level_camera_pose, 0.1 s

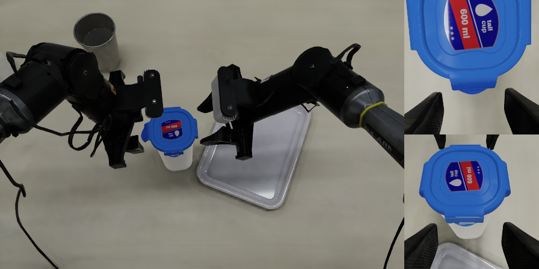R 9 610 248, -71 70 -7, -8 1 100, 56. L -117 616 233, 23 97 -1, 9 -3 -100, 54. Camera 782, 0 94 35, 100 0 0
R502653312429570493492501600056 L471654308523597499509497400054

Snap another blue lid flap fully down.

R499655311428569494493501600054 L469653308534594501509498400054
